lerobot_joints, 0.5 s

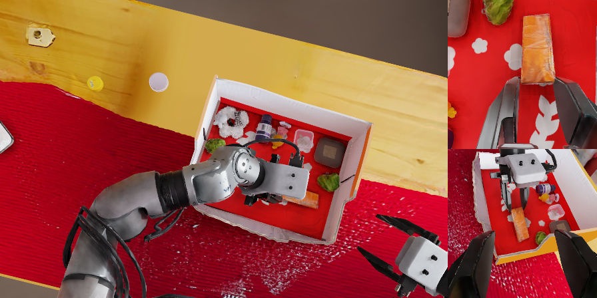R joints 2 -77 -24 -8 46 6 75, 239 -203 197, 32 78 -54, 95 -29 15, 48. L joints -76 22 -62 17 -27 48 -43, 292 -70 39, 2 -57 -82, -100 -2 0, 28. Camera 162 3 857, 21 6 -98, 26 -96 0
{"right_j1.pos": 2.1, "right_j2.pos": -76.9, "right_j3.pos": -24.3, "right_j4.pos": -8.3, "right_j5.pos": 46.1, "right_j6.pos": 6.3, "right_j7.pos": 74.9, "right_grip.pos": 59, "left_j1.pos": -76.0, "left_j2.pos": 21.6, "left_j3.pos": -61.8, "left_j4.pos": 16.8, "left_j5.pos": -27.3, "left_j6.pos": 48.2, "left_j7.pos": -42.7, "left_grip.pos": 34}

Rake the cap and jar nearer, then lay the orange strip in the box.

{"right_j1.pos": 2.1, "right_j2.pos": -76.9, "right_j3.pos": -24.3, "right_j4.pos": -8.3, "right_j5.pos": 46.1, "right_j6.pos": 6.3, "right_j7.pos": 74.9, "right_grip.pos": 59, "left_j1.pos": -76.2, "left_j2.pos": 20.5, "left_j3.pos": -61.9, "left_j4.pos": 18.2, "left_j5.pos": -25.9, "left_j6.pos": 49.7, "left_j7.pos": -43.3, "left_grip.pos": 55}
